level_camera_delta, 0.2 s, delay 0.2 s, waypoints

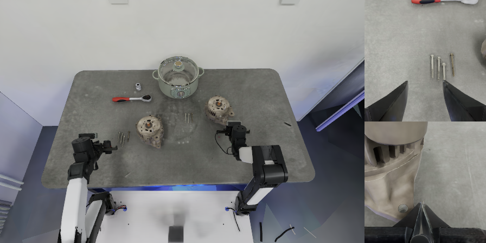R 278 932 527, 4 49 87, 100 -4 -2, 0. L -349 822 367, -4 68 74, 100 0 5, 39. Camera 979, 1 86 50, 100 -1 0

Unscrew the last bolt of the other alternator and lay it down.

R496457474505508504500 L500500500499500500501
